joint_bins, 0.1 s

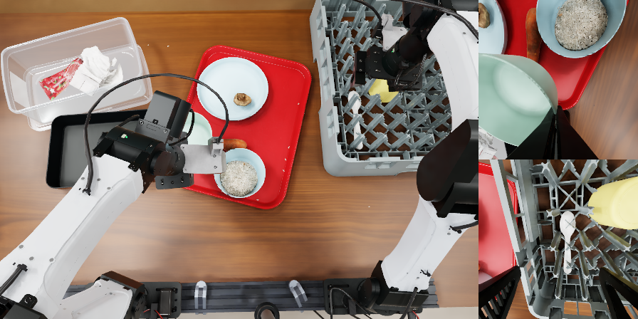R joints -5 123 115 -77 -6 -1, 435 -271 152, 8 10 -99, -8 -99 -11, 87. L joints -21 81 56 -49 2 65, 270 137 129, 23 -14 -96, -97 -6 -22, 3. Camera 66 30 789, 30 -1 -95, -2 -100 0

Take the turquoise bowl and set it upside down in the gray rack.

127 119 114 142 119 137 254 132 128 129 130 140 129 0
